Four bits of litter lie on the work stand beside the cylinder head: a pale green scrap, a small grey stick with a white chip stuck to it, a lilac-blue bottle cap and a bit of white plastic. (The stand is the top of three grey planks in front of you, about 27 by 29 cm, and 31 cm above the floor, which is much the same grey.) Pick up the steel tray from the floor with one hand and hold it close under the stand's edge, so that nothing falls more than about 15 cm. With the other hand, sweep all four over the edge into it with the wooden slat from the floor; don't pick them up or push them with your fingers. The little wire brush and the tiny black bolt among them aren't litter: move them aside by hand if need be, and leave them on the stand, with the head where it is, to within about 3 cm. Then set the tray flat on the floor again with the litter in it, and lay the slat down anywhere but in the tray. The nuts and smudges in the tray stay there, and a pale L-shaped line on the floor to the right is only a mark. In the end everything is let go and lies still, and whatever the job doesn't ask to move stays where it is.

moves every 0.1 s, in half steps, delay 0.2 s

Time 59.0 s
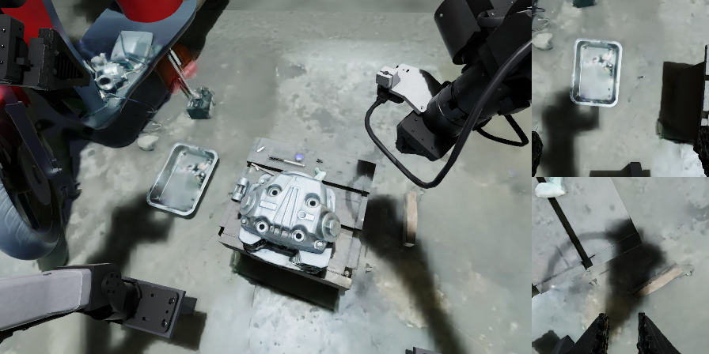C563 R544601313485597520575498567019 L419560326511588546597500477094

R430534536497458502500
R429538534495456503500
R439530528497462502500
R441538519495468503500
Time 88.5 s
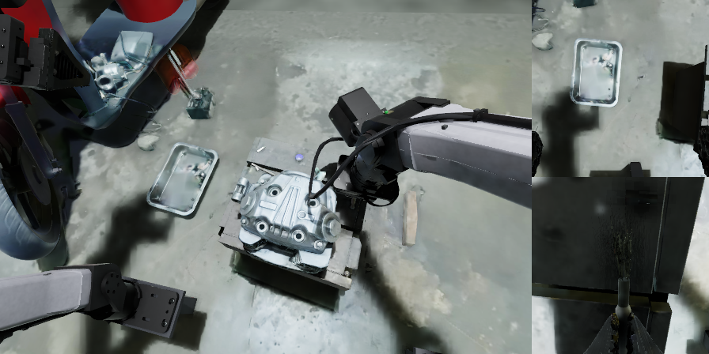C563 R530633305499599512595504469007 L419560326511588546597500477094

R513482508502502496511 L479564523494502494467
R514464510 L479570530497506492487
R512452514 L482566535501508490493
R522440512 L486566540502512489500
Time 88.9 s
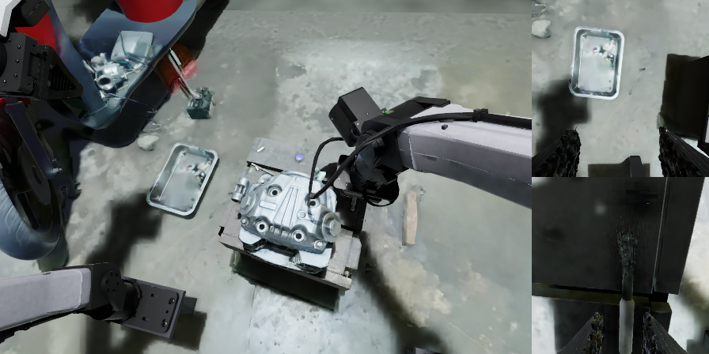C563 R530633305499599511595504469024 L415570326510591540598498480043

R536434512505500497500 L486568545504512488500
R549432506507500496500 L483576547502512489500
R540442507507500496500 L492554539503512491500
R554458503507496496500 L492552539503512491500
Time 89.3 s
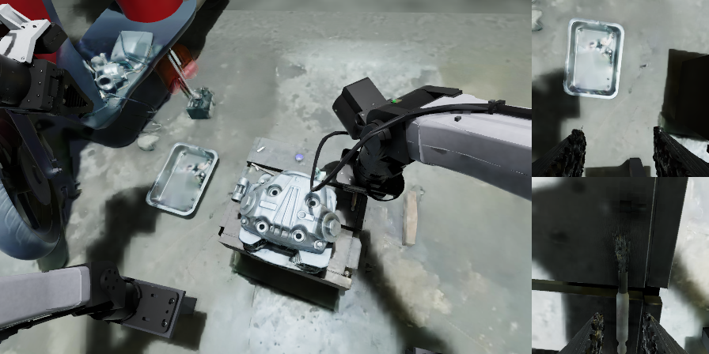C563 R532629306499599512595504468024 L411580329514591538598494479042

R574474500506496494500 L489556538505512490500
R595484495505496492500 L482574538500510488500
R574490492505494492500 L488560529501508490500
R569492496507490493500 L490558533501510490500
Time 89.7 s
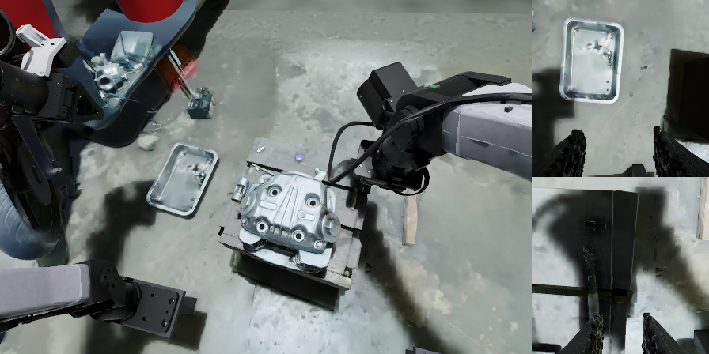C563 R540624307500599514594505466024 L408590334518592536597490477042

R574492500510490493500 L490560533502510489500
R588492500513490494500 L484576537500510488500
R572488508511494495500 L489564527498508489500
R566496510514490496500 L490562528501510490500
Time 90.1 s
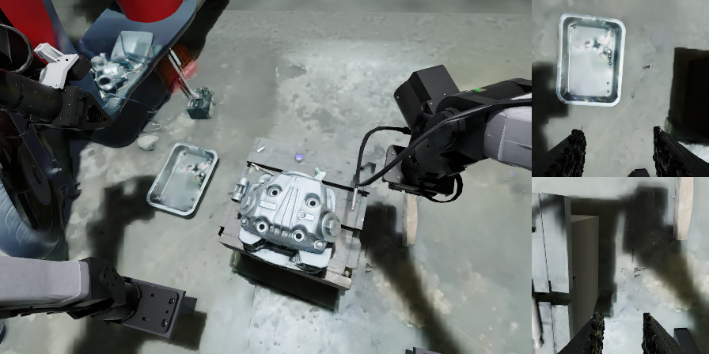C563 R553625303502599514594503466024 L404601338521592533596486476042

R565508512514488496500 L489562531502510489500
R578518506514488496500 L483578533498508487500
R561508513512492497500 L491564523497508488500
R546518520515490497500 L491564523498508489500
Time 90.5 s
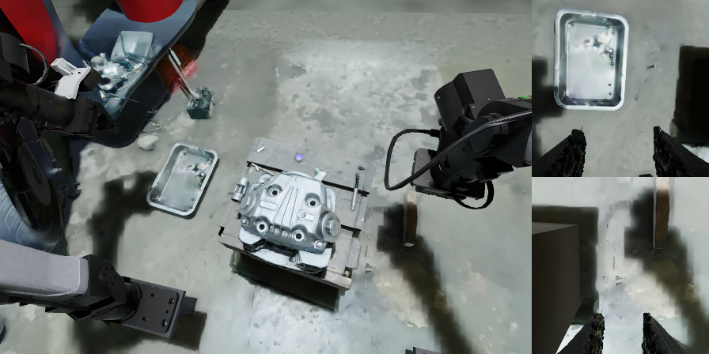C563 R563628302504599515594502467024 L401610341524592531595484475042

R538534525518488498500 L490564525500508488500
R546554523515488497500 L485580529497508485500
R538542521513492498500 L490564521498508487500
R526554529512492500500 L488558525500508488500
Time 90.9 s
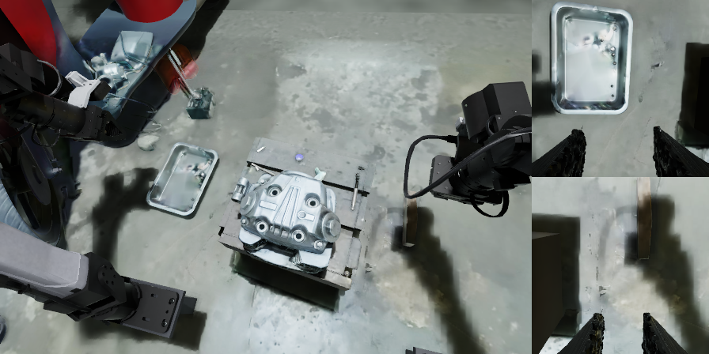C563 R572634302506598519595501468024 L397623345528592526594479475042

R517566530512490500500 L486554533502508489500
R519584528512492500500 L480568539501508487500
R517564522510494501500 L486550533502506489500
R517560530513494498500 L485548531502506489500
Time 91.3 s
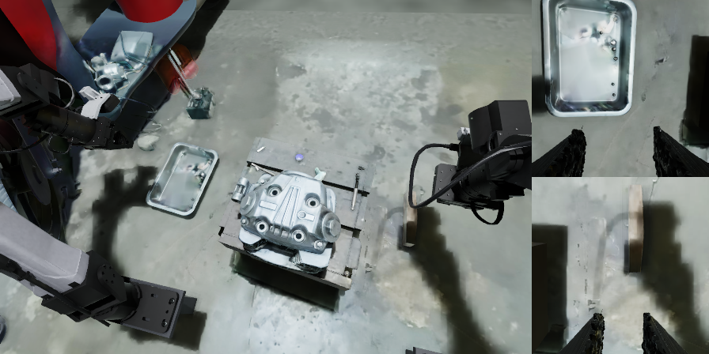C563 R576642303506597521595500470024 L395632347531592522593475474042

R518562538516494499500 L484550537504508488500
R520580535513494498500 L480566542501508487500
R517564522510494501500 L488556525498506487500
R516560525512494500500 L488556522498506487500
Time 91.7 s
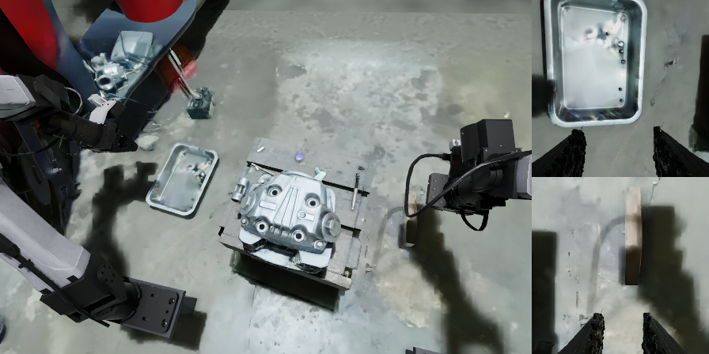C563 R578653305507597523596500471024 L391642351533592521592472473042

R518562531516494499500 L487556528500506486500
R520582530513494498500 L482570535497506485500
R516564521510494501500 L491556520497506485500
R516558525512494500500 L493558514496506486500
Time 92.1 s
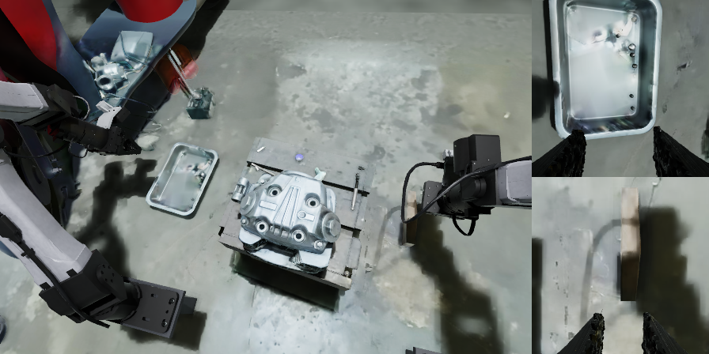C563 R580664306508596525596500471024 L387652356536591519591470473042

R516554532516494499500 L491560515495506484500
R518572531515494497500 L485574524494506483500
R514554529512494500500 L496560505491506482500
R513546539513494498500 L505562492487506480500
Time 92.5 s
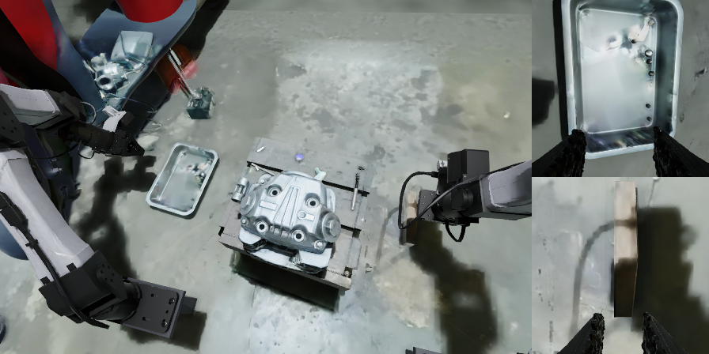C563 R582675306508596526596500472024 L383662361537591518590469471042

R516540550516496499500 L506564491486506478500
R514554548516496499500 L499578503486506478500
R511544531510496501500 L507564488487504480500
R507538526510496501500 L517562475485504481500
